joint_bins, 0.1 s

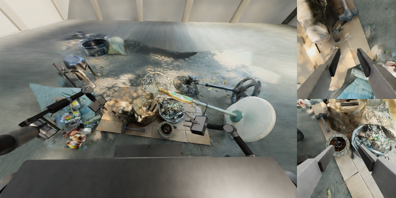R joints 85 -53 -93 -98 73 61 -57, 443 -338 347, 41 57 -71, 81 -59 0, 45. L joints -127 -58 139 -60 -66 77 105, 618 479 287, -14 -26 -96, -88 48 0, 31. Torso joints 148. Base. Camera 148 0 1085, 62 0 -79, -1 -100 -1

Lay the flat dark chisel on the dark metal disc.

128 128 128 128 128 128 128 138 127 126 125 136 133 132 138 98 128 128 128 128
